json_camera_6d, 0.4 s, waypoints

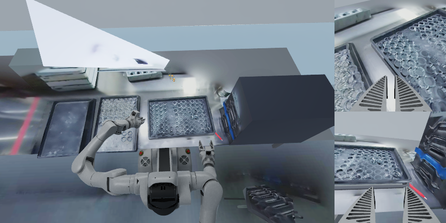R 291 234 1337, 10 -51 86, 99 -2 -12, 74. L -200 63 1442, 34 -10 94, 85 45 -26, 18. Camera 1401, 0 -49 -87
{"right": {"position": [0.291, 0.234, 1.337], "rotation": [-0.080, -0.862, -0.501, 0.992, -0.020, -0.124], "gripper": 0.074}, "left": {"position": [-0.200, 0.063, 1.442], "rotation": [0.399, -0.885, -0.240, 0.852, 0.455, -0.258], "gripper": 0.018}}

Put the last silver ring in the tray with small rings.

{"right": {"position": [0.324, 0.254, 1.348], "rotation": [0.057, -0.881, -0.469, 0.986, 0.123, -0.112], "gripper": 0.058}, "left": {"position": [-0.090, -0.010, 1.475], "rotation": [0.399, -0.880, -0.257, 0.847, 0.461, -0.265], "gripper": 0.019}}
